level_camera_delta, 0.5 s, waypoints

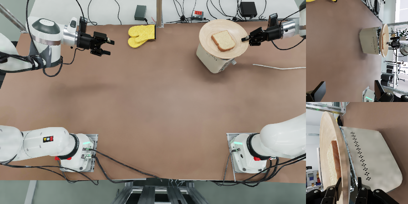R 550 727 640, -86 50 8, 50 86 -5, 31. L -240 632 524, 86 51 6, 50 -86 4, 88. Camera 935, -3 95 32, 100 3 0

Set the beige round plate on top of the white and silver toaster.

R569445494500500500527 L500500500500500500501
